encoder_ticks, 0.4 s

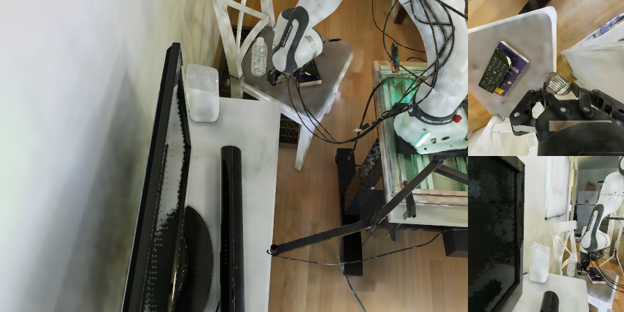R joints -38 59 1 -115 10 177 -11, 407 -330 -31, 4 -1 -100, 58 81 1, 63. Camera 520 712 1296, 3 -46 -89, -100 -7 1
1614,2715,2056,737,2161,4059,1925,63

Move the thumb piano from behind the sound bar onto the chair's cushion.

1582,2824,2041,888,2174,3990,1947,23
